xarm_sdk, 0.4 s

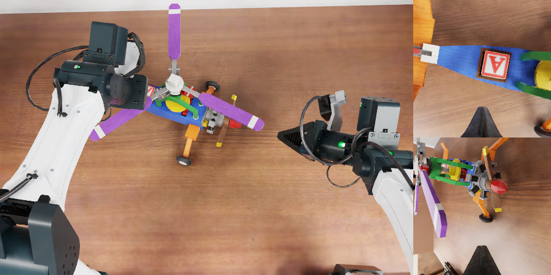R 301 -140 173, 42 76 -49, 0 -54 -84, 0. L 409 176 172, 40 -7 -92, -17 -99 0, 0. Camera 24 20 904, 36 0 -93, -3 -100 -1
right.set_servo_cartesian([301.3, -140.3, 172.9, -120.4, -13.1, -21.3])
right.set_gripper_position(0)
left.set_servo_cartesian([409.0, 175.7, 172.0, -180.0, -23.7, -9.8])
left.set_gripper_position(0)

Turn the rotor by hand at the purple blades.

right.set_servo_cartesian([301.3, -140.3, 173.0, -120.4, -13.0, -21.3])
left.set_servo_cartesian([358.3, 155.0, 182.7, -179.6, -25.0, -14.6])
